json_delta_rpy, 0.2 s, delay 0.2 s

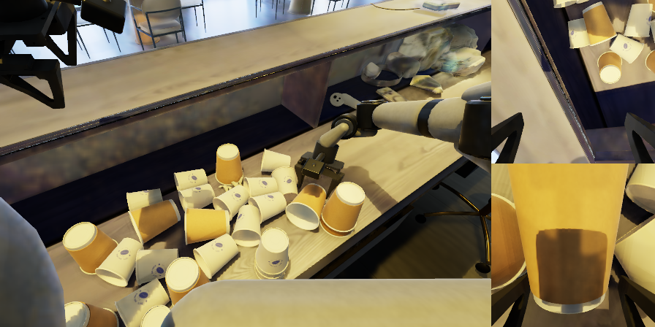R 478 -129 45, -39 16 -91, 53 84 -8, 75. L 384 315 416, 19 10 -98, -96 -19 -21, 89. Base. Camera 62 60 574, 70 0 -71, 0 -100 0

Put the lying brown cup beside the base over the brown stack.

{"right": {"position": {"x": -0.8, "y": -0.3, "z": -1.2}, "grip": 0.82}}
